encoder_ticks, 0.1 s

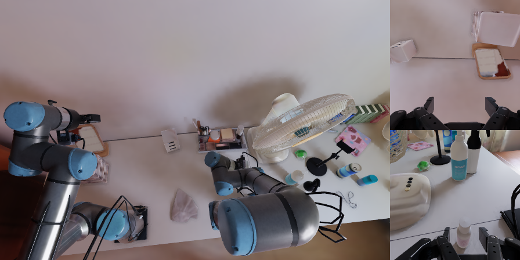R joints 92 -98 160 -140 -133 -73, 186 -347 46, -12 -69 -72, -98 18 -1, 54. L joints 72 -126 112 -104 -81 -17, 377 366 437, 49 0 -87, -2 100 -1, 88. Camera -83 -45 1099, 49 -3 -87, -10 -99 -2
3099,931,3867,454,535,1222,54,2872,612,3320,867,1121,1860,88

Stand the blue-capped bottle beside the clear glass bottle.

3169,816,3781,708,572,1307,54,2872,612,3320,867,1121,1860,88
